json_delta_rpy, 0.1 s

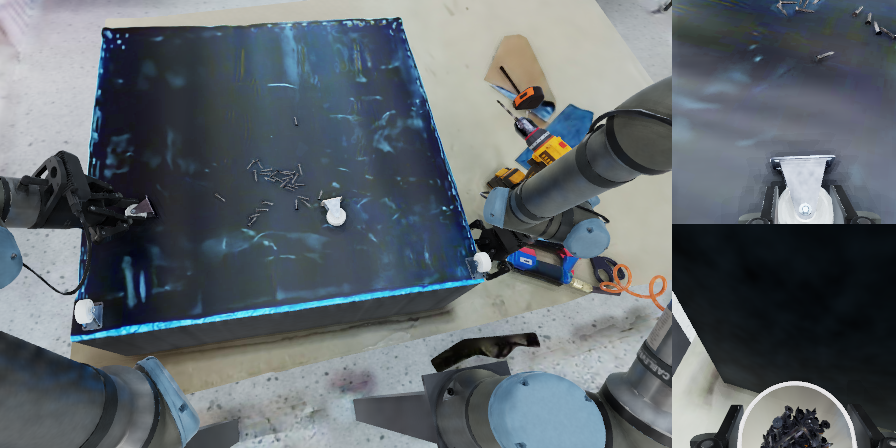R 316 -439 -168, -18 68 -71, 96 26 1, 69. L 453 257 22, 22 -61 -76, -94 -33 0, 37. Camera 72 -6 745, 39 -15 -91, -16 -98 9

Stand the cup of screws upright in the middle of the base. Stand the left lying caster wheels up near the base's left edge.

{"right": {"position": {"x": -0.7, "y": -3.3, "z": 8.8}, "rotation": {"roll": -0.1, "pitch": 0.1, "yaw": -0.2}, "grip": 0.62}, "left": {"position": {"x": 0.1, "y": -0.2, "z": 3.8}, "grip": 0.25}}
